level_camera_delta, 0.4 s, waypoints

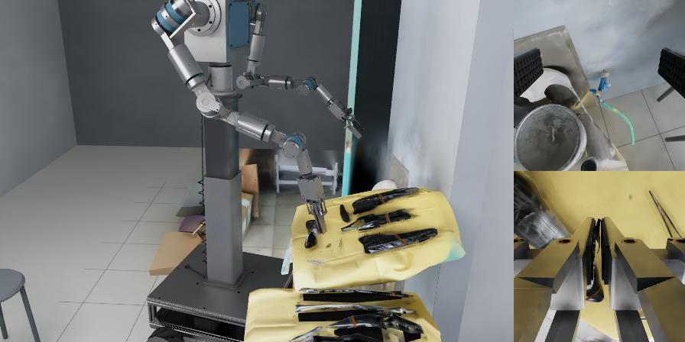R 243 807 1584, 29 96 -1, 61 -19 -77, 4. L 514 633 2246, 69 68 -23, -34 3 -94, 92. Base. Camera 834, 0 34 94, 100 0 0

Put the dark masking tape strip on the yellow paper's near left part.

R493481500500500500496 L500500500
